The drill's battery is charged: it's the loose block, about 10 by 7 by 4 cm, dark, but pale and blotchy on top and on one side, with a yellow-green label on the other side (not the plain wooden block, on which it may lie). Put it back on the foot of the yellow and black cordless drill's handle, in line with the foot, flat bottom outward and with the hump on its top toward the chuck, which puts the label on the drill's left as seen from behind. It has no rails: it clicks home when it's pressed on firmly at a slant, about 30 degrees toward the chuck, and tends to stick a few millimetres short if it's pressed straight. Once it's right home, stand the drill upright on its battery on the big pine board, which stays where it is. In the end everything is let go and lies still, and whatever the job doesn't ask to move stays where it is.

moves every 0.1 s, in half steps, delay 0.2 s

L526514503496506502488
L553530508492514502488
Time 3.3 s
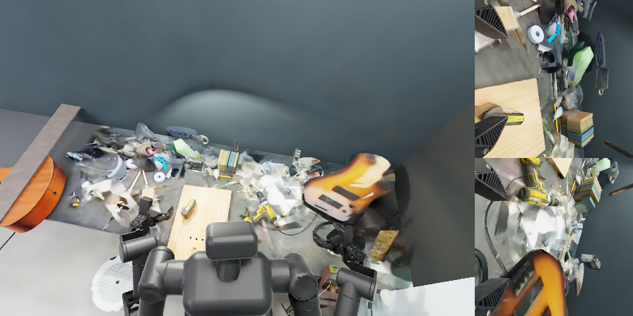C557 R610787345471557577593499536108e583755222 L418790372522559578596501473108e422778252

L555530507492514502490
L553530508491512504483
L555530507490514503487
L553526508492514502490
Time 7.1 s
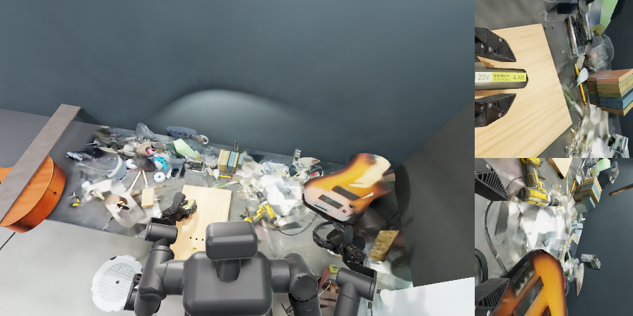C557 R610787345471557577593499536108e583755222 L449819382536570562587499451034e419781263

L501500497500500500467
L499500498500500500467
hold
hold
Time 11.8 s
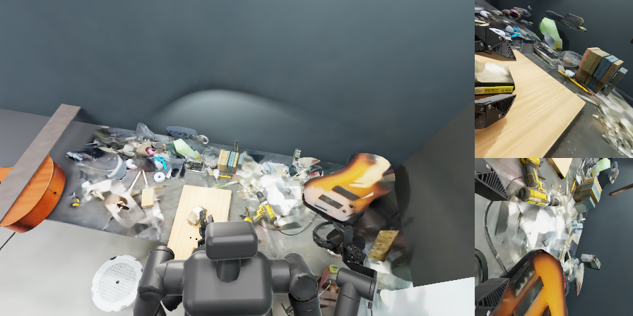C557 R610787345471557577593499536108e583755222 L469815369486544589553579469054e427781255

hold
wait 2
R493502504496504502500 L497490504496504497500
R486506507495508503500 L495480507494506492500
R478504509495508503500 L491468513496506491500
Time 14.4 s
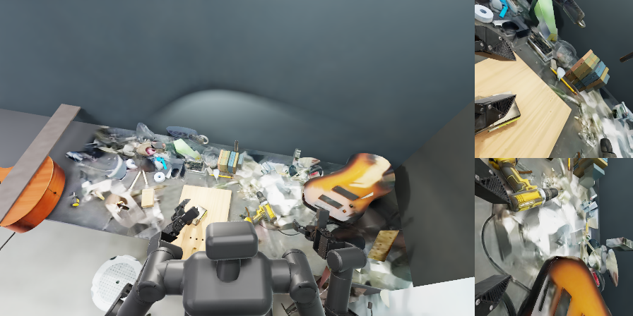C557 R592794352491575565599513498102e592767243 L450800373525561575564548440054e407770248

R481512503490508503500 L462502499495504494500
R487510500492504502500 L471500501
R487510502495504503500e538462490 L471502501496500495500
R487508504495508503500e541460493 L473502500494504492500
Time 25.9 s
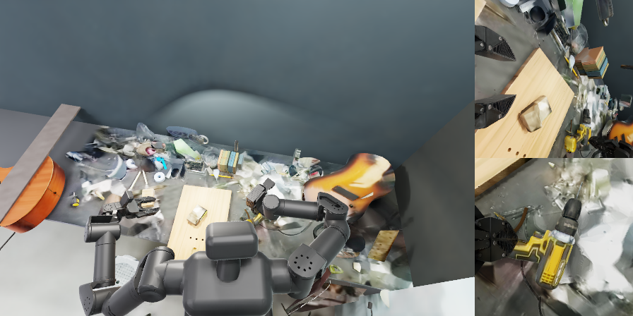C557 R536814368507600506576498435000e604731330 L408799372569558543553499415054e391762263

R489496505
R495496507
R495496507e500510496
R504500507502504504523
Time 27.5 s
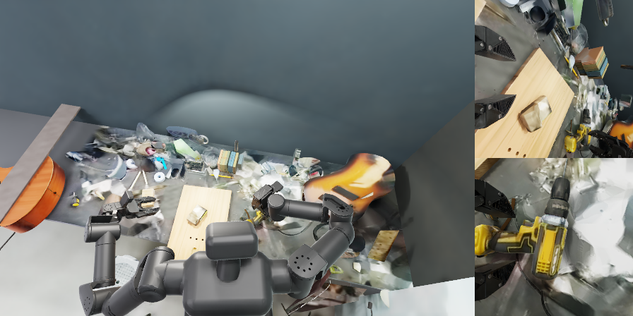C557 R542819367503600502565499424069e608730327 L408799372569558543553499415054e391762263

R503500512502506504523
R504502509502506504523
R505502511502506504517
R507502510502506504507
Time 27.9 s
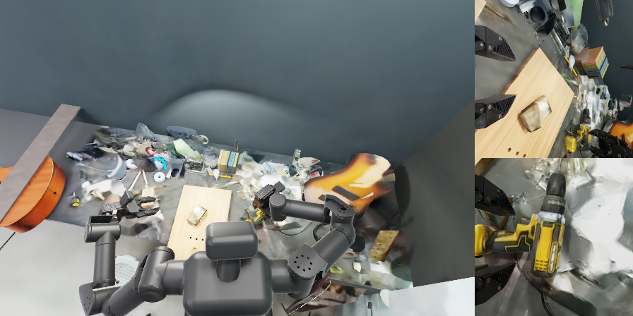C557 R543820368501600501562500422086e609730326 L408799372569558543553499415054e391762263

R505500511504506503500
R505500511502506504500
R502500508
R501498511
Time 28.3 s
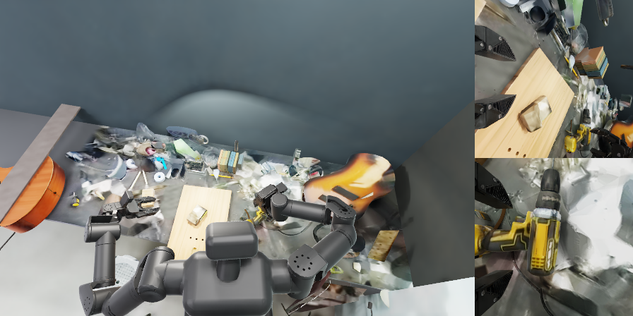C557 R545821368500600500559500419092e610730325 L408799372569558543553499415054e391762263

R497496508
R495496509
R495496509
R495496509
R495496509
R495496509
R497496508
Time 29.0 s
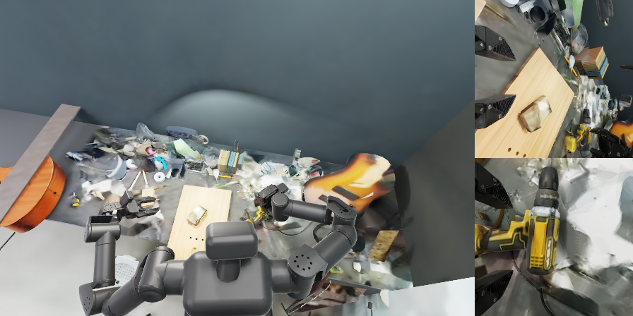C557 R545821368500600500559500419092e610730325 L408799372569558543553499415054e391762263

R498498505
hold
hold
R501510502
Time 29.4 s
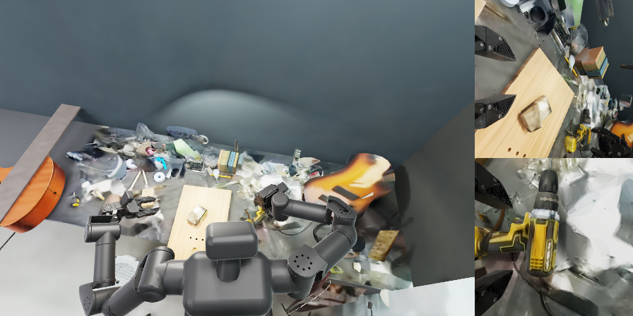C557 R545820369499600501558501419092e610731325 L408799372569558543553499415054e391762263

R500520500503500501500
R502526495
R503526492
R503524496501502502500e499522489
R501522497e501522488
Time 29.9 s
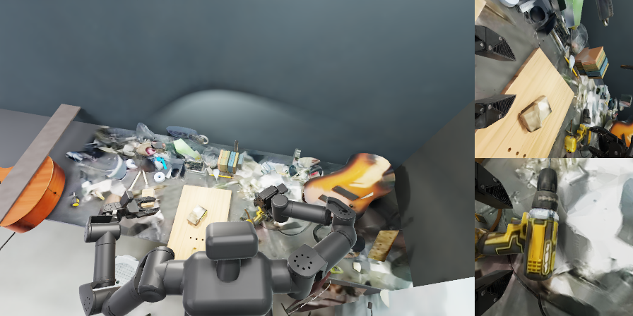C557 R545824369499600502558502419092e610732324 L408799372569558543553499415054e391762263

R502520495
R503516496
R501514497
R501514497502500499500
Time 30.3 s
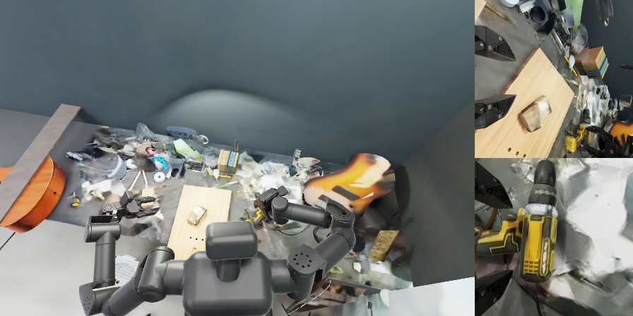C557 R545828369498600503558504418092e610735323 L408799372569558543553499415054e391762263

R501514497
R500512496
R501512497
R501512497e500514491
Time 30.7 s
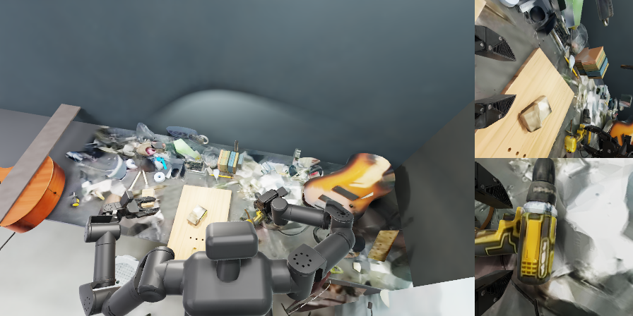C557 R545830369498600504558504418092e610736323 L408799372569558543553499415054e391762263

R501512497e500516491
R498510496
R499510498
R500510500
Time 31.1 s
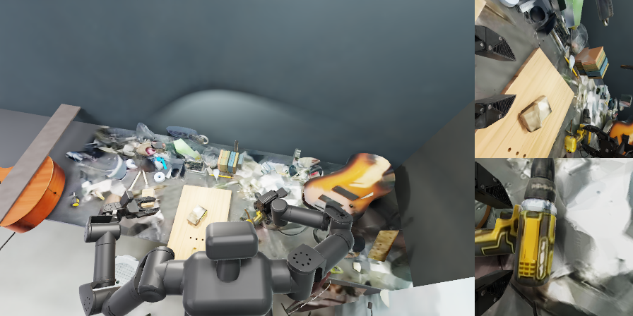C557 R545832369498600504558504418092e609738322 L408799372569558543553499415054e391762263

R500510500
R501510497
R501512497
R501508497500500500460
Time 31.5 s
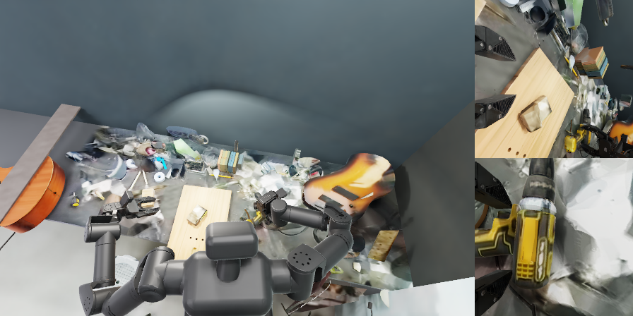C557 R545834369498600504558504418092e609739322 L408799372569558543553499415054e391762263

R499504498500500500460
R501502497500500500460
R501502497498498501460
R501502497498498501460
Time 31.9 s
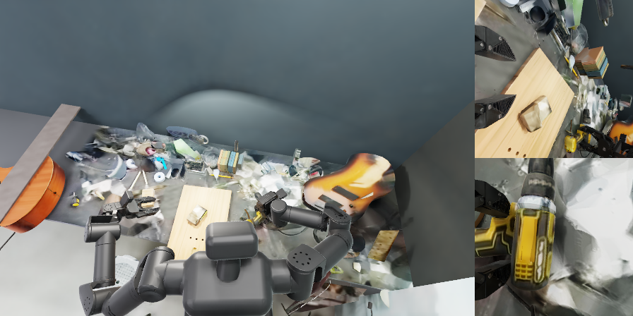C557 R545835369498600504558504418055e609739322 L408799372569558543553499415054e391762263

R502500499500500500460
R503500501502502499460
R503500501500502500460
hold
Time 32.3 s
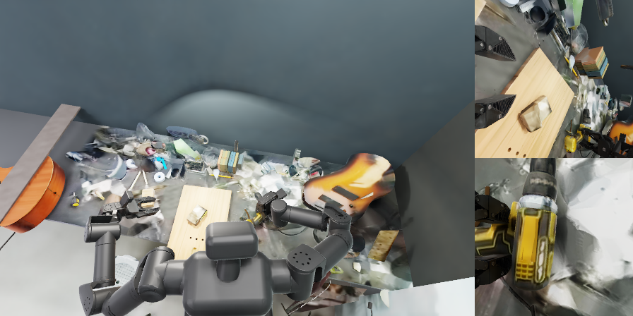C557 R545835368498600503558504419044e609739322 L408799372569558543553499415054e391762263

hold
hold
hold
R502494499
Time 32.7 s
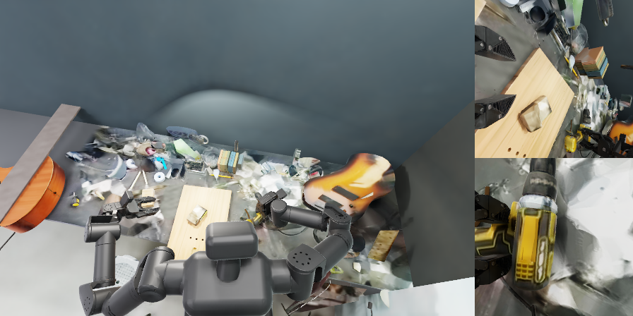C557 R545835368498600503558504418044e609739322 L408799372569558543553499415054e391762263

R502488499
R500482500
R496474506
R494470510
R495468513
R494466514
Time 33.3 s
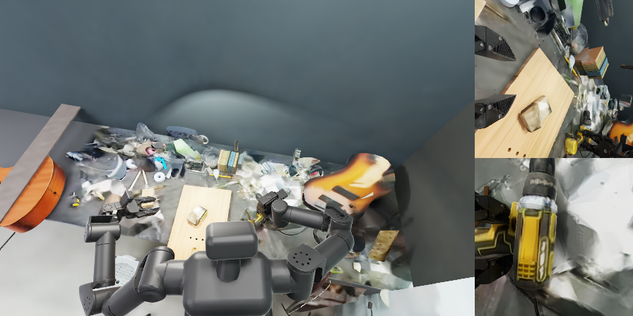C557 R546833366498600501558502418043e610738321 L408799372569558543553499415054e391762263

R494466514
R494474514
R495482513
R495486513
